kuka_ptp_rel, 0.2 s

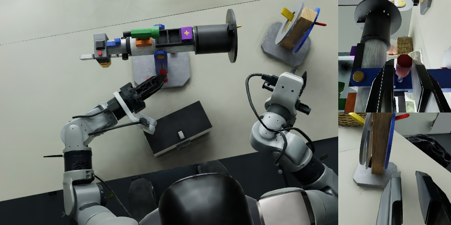R joints -1 -45 8 -45 59 35 -84, 266 -291 133, 70 -67 -22, -63 -74 23, 15. L joints -31 29 -8 21 60 -62 -2, 316 5 118, 37 -93 -3, 1 3 -100, 16. Camera 77 42 933, 20 -4 -98, -21 -98 0

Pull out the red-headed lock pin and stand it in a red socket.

R: GRIP(14.3)
L: PTP_REL {A1 1.92, A2 0.12, A3 0.39, A4 -2.53, A5 -0.94, A6 0.43, A7 -1.14}
L: GRIP(13.1)
